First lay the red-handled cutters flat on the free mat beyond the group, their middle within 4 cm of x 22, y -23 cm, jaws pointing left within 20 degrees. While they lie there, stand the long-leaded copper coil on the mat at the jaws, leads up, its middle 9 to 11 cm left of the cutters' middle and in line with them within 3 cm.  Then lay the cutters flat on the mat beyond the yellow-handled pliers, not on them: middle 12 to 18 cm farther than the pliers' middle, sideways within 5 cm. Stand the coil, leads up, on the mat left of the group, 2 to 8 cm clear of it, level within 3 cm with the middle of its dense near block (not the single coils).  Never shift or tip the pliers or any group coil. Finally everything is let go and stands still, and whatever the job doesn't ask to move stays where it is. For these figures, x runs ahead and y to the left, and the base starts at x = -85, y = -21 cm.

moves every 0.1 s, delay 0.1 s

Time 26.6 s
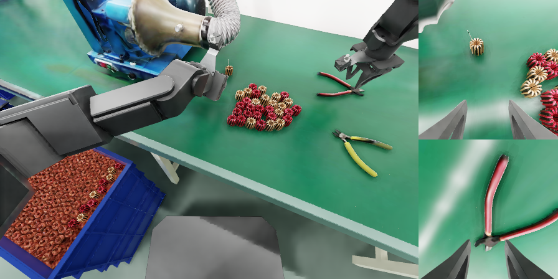C560 R608590351513599503476500597038e614503291 L506589351543564564583500444047e414559295

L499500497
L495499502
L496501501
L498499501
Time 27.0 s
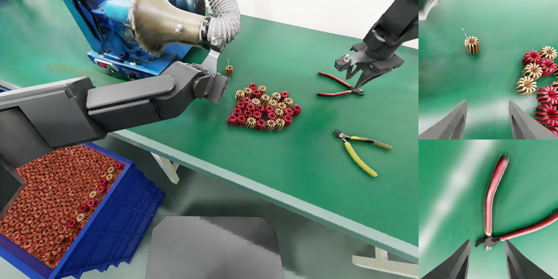C560 R608590351513599503476500597038e614503291 L506589349544564563582500443047e414554298

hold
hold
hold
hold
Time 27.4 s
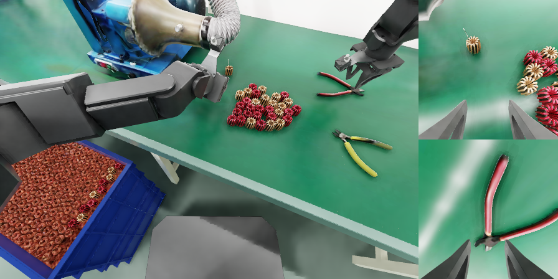C560 R608590351513599503476500597038e614503291 L506589350543564563582500443047e414552299

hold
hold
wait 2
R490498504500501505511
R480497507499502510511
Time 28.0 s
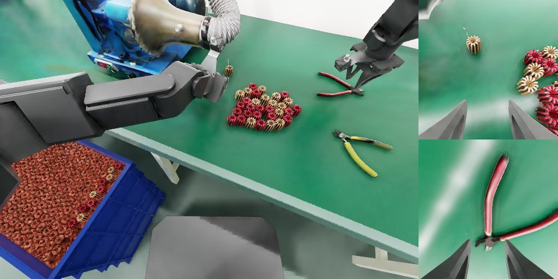C560 R607590351512599503476500597040e614502291 L506589350543564563583500444047e414551299

R471495513499504514506
R468494517500506516500
R483497513501504510500
R484500510500504510500
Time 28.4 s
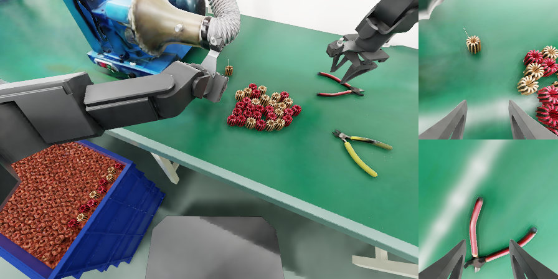C560 R595587355493600502479496598048e610502294 L506589350543564563583500444047e414551299

R477502510498505514500
R481503509498504510500
R480503510499504510500
R474502510498506515500e488505509
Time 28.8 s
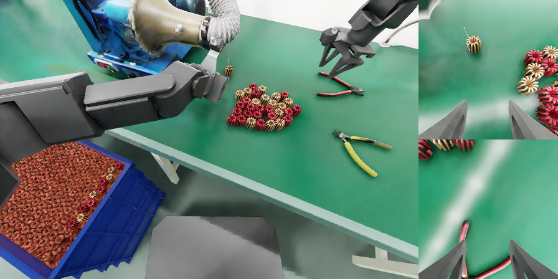C560 R585585359477597502483494598048e607503297 L506589350543564563583500444047e414551299

R483504508499505510500e489503508
R484506508499504508500
R478502509498505514500
R484504509498504510500
